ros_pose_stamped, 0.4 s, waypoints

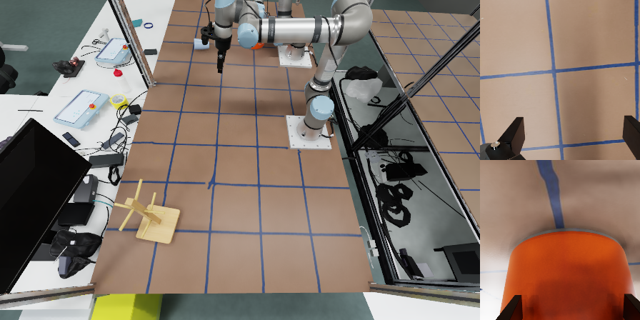R 304 -602 82, 9 74 -66, -99 12 0, 89. L 532 211 317, 9 -1 -100, -7 -100 0, 89. Camera 464 1126 1010, -4 -48 -88, -100 -1 5
right_pose: {position: {x: 0.3036, y: -0.6025, z: 0.0817}, orientation: {x: -0.606, y: 0.682, z: 0.273, w: 0.305}}
right_gripper: {position: 0.0885}
left_pose: {position: {x: 0.5324, y: 0.2107, z: 0.3173}, orientation: {x: 0.998, y: -0.037, z: 0.043, w: 0.003}}
left_gripper: {position: 0.0886}

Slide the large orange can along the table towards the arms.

right_pose: {position: {x: 0.3213, y: -0.5807, z: 0.0827}, orientation: {x: -0.624, y: 0.668, z: 0.276, w: 0.297}}
right_gripper: {position: 0.0881}
